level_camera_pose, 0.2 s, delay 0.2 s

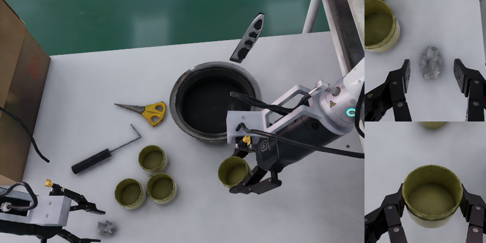R 10 607 187, -58 81 -10, 2 13 99, 61. L -287 662 104, 54 84 -3, -5 0 -100, 53. Camera 701, -14 88 46, 99 15 0
R502652297442581490502513599061 L428665276554584497495500400053

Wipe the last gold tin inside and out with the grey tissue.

R502652297442581490502514599050 L429670276554584497495500400033
